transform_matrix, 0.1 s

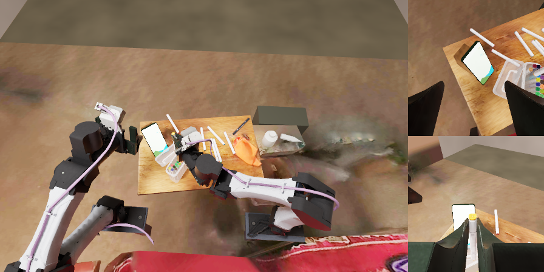R 237 86 274, 80 60 8, 60 -80 -5, 9. L 240 243 272, 86 -27 -43, -29 -96 2, 83. Camera -116 -26 954, 47 2 -88, 5 -100 1
right matrix: -0.031 0.602 0.798 0.237 -0.085 -0.797 0.598 0.086 0.996 -0.049 0.075 0.274; gripper: 0.009
left matrix: 0.418 -0.292 0.860 0.240 -0.112 -0.956 -0.270 0.243 0.901 0.016 -0.433 0.272; gripper: 0.083

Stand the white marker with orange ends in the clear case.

right matrix: -0.023 0.583 0.812 0.239 -0.076 -0.811 0.580 0.081 0.997 -0.048 0.063 0.268; gripper: 0.000
left matrix: 0.381 -0.306 0.872 0.238 -0.121 -0.952 -0.281 0.243 0.917 0.002 -0.400 0.284; gripper: 0.084
